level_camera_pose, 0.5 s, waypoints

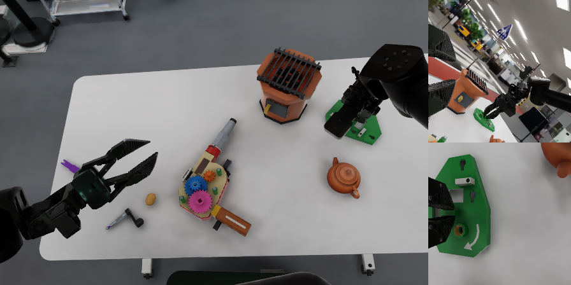R 325 824 451, 18 97 19, -73 -1 68, 8. L -194 614 276, 83 -1 56, 41 69 -59, 28. Camera 854, -8 90 42, 100 9 0
R581706363518597519427499568008 L452654319583499556541569441028

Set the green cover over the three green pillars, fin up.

R579693361514597519420500560000 L452654319583499556541569441029
